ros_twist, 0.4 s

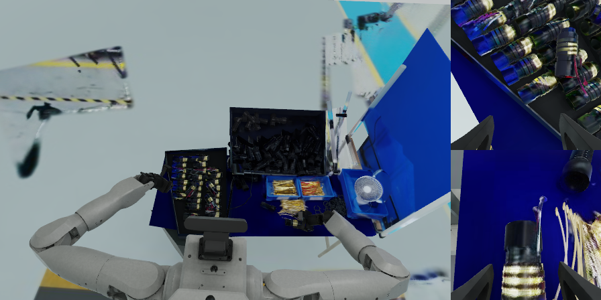R 420 -423 36, 10 71 -70, 99 -7 8, 59. L 547 310 192, 37 -29 -88, -51 -86 7, 58. Camera -89 -34 1488, 56 2 -83, 4 -100 1

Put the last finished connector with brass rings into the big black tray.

right_twist: {linear: {x: 0.002, y: 0.018, z: -0.018}, angular: {x: 0.00, y: 0.00, z: 0.00}}
right_gripper: {position: 0.057}
left_twist: {linear: {x: 0.000, y: 0.000, z: 0.000}, angular: {x: 0.00, y: 0.00, z: 0.00}}
left_gripper: {position: 0.060}
